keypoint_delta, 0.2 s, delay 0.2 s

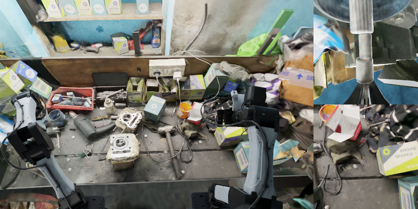R 317 659 384, -2 87 49, 100 1 2, 98. L -662 800 370, -66 59 -47, 56 -4 -83, 7. Camera 965, 1 82 57, 100 -1 0

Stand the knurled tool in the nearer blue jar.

R500500500 L509539511491490500500491490
